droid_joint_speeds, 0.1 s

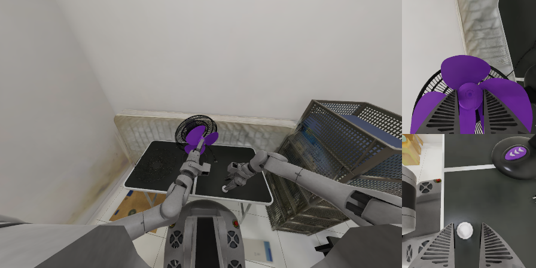R joints -54 -50 -45 -96 1 -30 51, 289 -148 63, 10 43 -90, 98 -21 1, 56. L joints 65 37 64 -109 70 47 4, 425 21 304, 96 -27 -8, -3 18 -98, 52. Base. Camera -108 24 811, 78 0 -62, 0 -100 0

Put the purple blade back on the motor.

[0.00, 0.00, 0.00, 0.00, 0.00, 0.00, 0.00, 0.54, -0.03, -0.01, -0.01, 0.09, -0.01, -0.01, 0.02, 0.63, 0.000, 0.000, 0.00]
